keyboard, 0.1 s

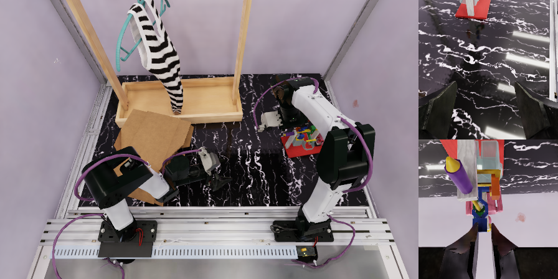R 346 696 470, 39 92 9, -8 -7 99, 17. L 51 766 323, 95 11 29, 29 -1 -96, 77. Camera 853, -1 86 51, 100 2 0

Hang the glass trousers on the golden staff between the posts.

R> x17
